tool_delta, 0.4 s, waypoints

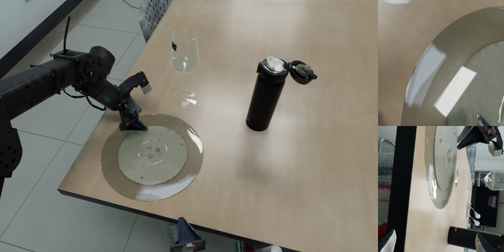R -13 542 157, -20 26 94, 1 -96 27, 67. L -137 573 482, 59 81 5, 34 -19 -92, 86. Camera 593, 0 78 62, 100 0 0

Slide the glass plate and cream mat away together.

R502467510503500491496 L494502503497498498501
